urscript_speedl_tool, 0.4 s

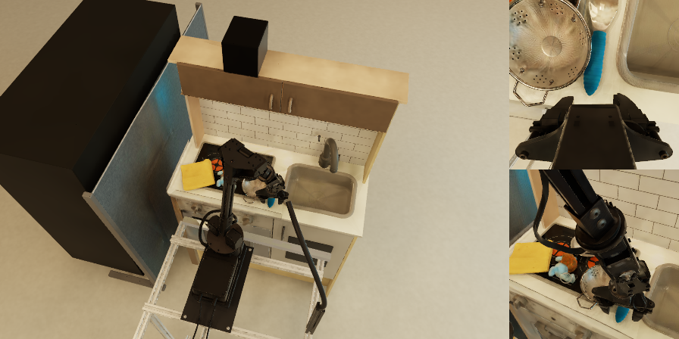R 55 1101 638, 3 98 18, 100 -1 -8, 41. Camera 1156, 0 82 57, 100 0 0

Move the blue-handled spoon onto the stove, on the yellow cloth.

speedl(in_tool([-0.016, -0.004, 0.016, 0.00, 0.00, 0.00]), a=5)
rq_move(60)
